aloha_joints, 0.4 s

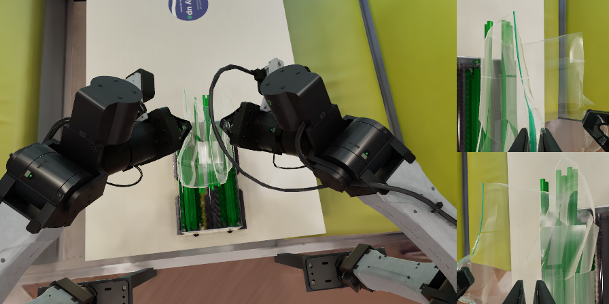R joints 40 83 89 -50 -9 55, 288 -37 306, 44 57 -69, -3 -76 -65, 8. L joints -38 82 89 -51 11 -53, 288 42 309, 43 -59 -68, 1 -75 66, 8. Camera 89 10 826, 27 -8 -96, -11 -99 5
[-0.663, 1.436, 1.545, -0.883, 0.198, -0.929, 0.08, 0.695, 1.446, 1.554, -0.881, -0.157, 0.959, 0.08]

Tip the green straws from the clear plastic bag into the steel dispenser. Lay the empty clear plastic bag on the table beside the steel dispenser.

[-0.770, 1.299, 1.411, -0.827, 0.096, -1.022, 0.00, 0.777, 1.310, 1.419, -0.822, -0.088, 1.023, 0.00]
